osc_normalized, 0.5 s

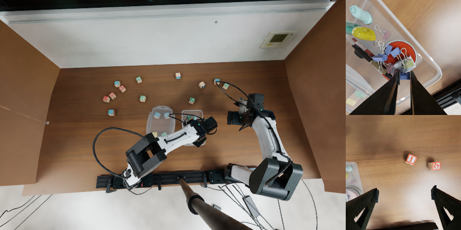R 279 -318 127, 27 -4 -96, -14 -99 0, 95. L 199 -90 68, 10 -9 -99, -72 -70 -1, 18. Camera 15 41 918, 36 -2 -93, -5 -100 0

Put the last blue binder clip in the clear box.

[0.000, 0.000, 0.000, 0.000, 0.000, 0.000, -1.00, 0.001, 0.003, 0.002, 0.000, 0.000, 0.000, 0.93]
